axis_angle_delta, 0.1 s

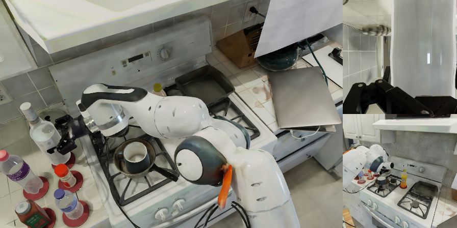R 572 612 142, -14 94 -30, -99 -15 -1, 81. Camera -4 260 959, 60 -11 -79, -18 -98 0

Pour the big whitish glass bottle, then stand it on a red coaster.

position: -0.3 -0.2 0.0; rotation: -0.80 0.60 0.04 0.6; gripper: 4.1
